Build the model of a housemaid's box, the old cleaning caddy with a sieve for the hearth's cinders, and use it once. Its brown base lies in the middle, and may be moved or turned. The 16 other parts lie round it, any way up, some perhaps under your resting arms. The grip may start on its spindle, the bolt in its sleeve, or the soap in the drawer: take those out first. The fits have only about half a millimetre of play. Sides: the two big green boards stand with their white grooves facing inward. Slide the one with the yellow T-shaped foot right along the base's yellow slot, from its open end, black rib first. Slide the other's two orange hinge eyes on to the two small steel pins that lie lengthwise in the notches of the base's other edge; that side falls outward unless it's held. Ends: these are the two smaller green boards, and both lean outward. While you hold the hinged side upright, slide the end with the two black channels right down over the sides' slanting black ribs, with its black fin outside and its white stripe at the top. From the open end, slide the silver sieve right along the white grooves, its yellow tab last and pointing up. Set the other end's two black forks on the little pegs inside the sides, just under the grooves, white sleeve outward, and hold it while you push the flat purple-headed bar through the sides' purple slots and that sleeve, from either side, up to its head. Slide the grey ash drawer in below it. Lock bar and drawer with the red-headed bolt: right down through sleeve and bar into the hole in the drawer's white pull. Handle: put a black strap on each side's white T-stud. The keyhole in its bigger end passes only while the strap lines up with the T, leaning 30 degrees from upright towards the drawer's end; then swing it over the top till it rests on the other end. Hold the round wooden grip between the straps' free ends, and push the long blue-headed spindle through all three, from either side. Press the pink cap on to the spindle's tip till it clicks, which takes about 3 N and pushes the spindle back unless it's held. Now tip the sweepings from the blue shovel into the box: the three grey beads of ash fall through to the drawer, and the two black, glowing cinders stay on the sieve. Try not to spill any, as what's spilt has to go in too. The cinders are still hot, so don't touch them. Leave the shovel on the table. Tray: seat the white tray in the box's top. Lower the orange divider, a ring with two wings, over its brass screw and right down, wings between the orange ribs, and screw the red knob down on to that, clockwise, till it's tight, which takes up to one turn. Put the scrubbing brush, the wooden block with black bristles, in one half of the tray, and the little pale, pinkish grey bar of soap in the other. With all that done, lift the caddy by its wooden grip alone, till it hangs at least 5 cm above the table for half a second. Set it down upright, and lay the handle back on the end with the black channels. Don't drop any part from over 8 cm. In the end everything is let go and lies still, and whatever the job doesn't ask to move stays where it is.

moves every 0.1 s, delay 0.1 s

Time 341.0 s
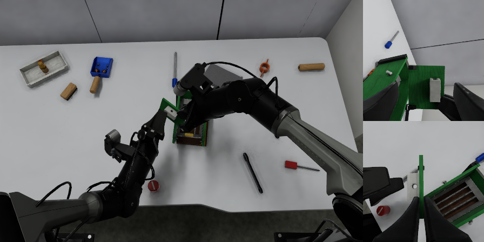C567 R499666327441578520556522580005 L487669324534518592522403510073

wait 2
R503502495504495496496 L500491505505506503500
R507504490509489493496 L499482510510510506500
R510506486512485490496 L499477512514514510500
R511509484514482489496 L501478510514515512500
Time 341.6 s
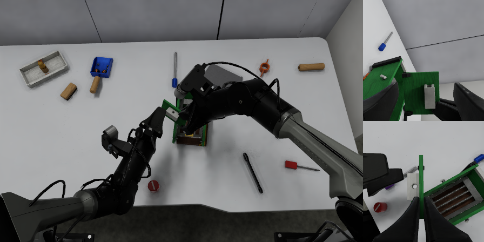C567 R501666325443580520552516584005 L486665326539512591526403502073

R510509485514482489496 L500482506514515514500
R510508486514482490496 L499485504514515515500
R510508487514482490496 L497489501513514516500
R510508487514482490496 L496492499513514517500
